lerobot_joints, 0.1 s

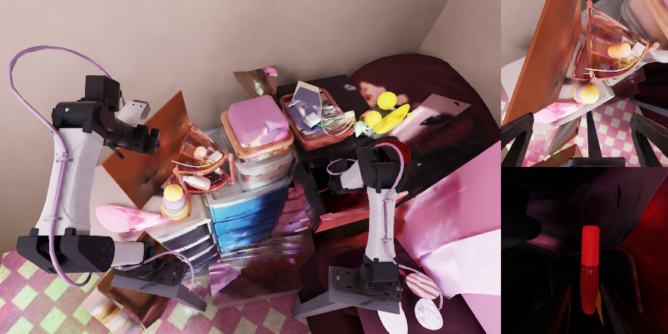R joints 12 142 60 25 21 86, 454 -354 83, 55 -30 -78, -84 -14 -53, 27. L joints 12 75 91 -79 5 12, 282 347 515, 46 -5 -89, -14 -99 -2, 90. Camera -149 28 1092, 54 1 -84, 6 -100 2
{"right_j1.pos": 11.8, "right_j2.pos": 142.3, "right_j3.pos": 60.4, "right_j4.pos": 25.2, "right_j5.pos": 20.5, "right_j6.pos": 86.3, "right_grip.pos": 30, "left_j1.pos": 11.9, "left_j2.pos": 75.2, "left_j3.pos": 91.4, "left_j4.pos": -79.0, "left_j5.pos": 5.2, "left_j6.pos": 12.1, "left_grip.pos": 100}

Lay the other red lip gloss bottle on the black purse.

{"right_j1.pos": 12.0, "right_j2.pos": 133.9, "right_j3.pos": 56.4, "right_j4.pos": 17.2, "right_j5.pos": 18.2, "right_j6.pos": 86.4, "right_grip.pos": 40, "left_j1.pos": 11.9, "left_j2.pos": 75.2, "left_j3.pos": 91.4, "left_j4.pos": -79.0, "left_j5.pos": 5.2, "left_j6.pos": 12.1, "left_grip.pos": 100}
